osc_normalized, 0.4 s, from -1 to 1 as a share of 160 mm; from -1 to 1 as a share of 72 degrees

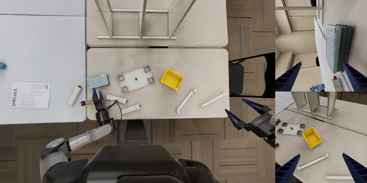R 241 -510 357, 70 41 -58, 49 -87 -3, 103. L 323 263 91, 96 21 -18, -18 -3 -98, 102. Camera 299 0 849, 2 -4 -100, 0 -100 4

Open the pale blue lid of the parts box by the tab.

[0.000, 0.000, 0.000, 0.000, 0.000, 0.000, -1.00, 0.104, 0.046, 0.026, -0.080, 0.364, 0.002, -1.00]
